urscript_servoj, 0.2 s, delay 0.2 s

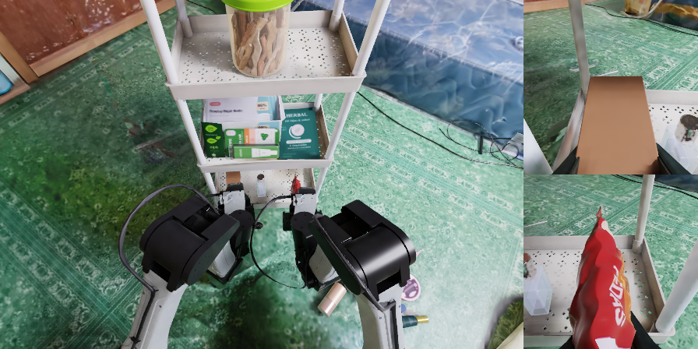R joints 27 127 32 74 23 7, 413 -96 182, 94 3 -33, 4 -100 3, 17. L joints -32 134 39 77 -38 -12, 430 90 187, 96 13 -23, 14 -99 2, 40. Camera 54 -1 900, 52 1 -85, 2 -100 -1
servoj([0.4674, 2.2189, 0.5579, 1.2855, 0.4077, 0.1270]) # right
rq_move(210) # right
servoj([-0.5505, 2.3308, 0.6828, 1.3508, -0.6643, -0.2020]) # left
rq_move(150) # left

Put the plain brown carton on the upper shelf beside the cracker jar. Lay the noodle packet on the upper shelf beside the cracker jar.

servoj([0.5434, 1.8850, 0.3340, 1.1173, 0.4730, 0.1952]) # right
rq_move(226) # right
servoj([-0.6598, 2.0357, 0.4403, 1.2340, -0.7304, -0.2164]) # left
rq_move(164) # left
